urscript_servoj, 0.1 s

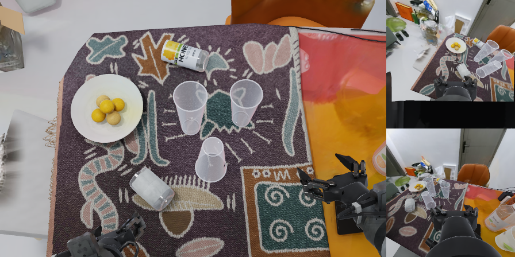R joints 23 4 -103 126 79 3 29, 427 -263 203, 73 22 -65, 28 -96 -1, 89. L joints 83 -69 -15 -126 -63 41 -55, 358 165 136, 60 -4 -80, 24 -94 23, 84. Camera 114 26 1143, 40 -4 -91, -9 -100 0
servoj([0.4050, 0.0693, -1.8034, 2.2019, 1.3811, 0.0602, 0.5097]) # right
rq_move(0) # right
servoj([1.4573, -1.1998, -0.2593, -2.1974, -1.0964, 0.7123, -0.9557]) # left
rq_move(16) # left

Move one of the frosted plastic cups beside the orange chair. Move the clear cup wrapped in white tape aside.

servoj([0.3893, 0.3386, -1.7606, 2.0557, 1.5128, 0.1031, 0.5483]) # right
servoj([1.2758, -1.3184, -0.2459, -2.0926, -1.3298, 0.7218, -1.2046]) # left
rq_move(17) # left
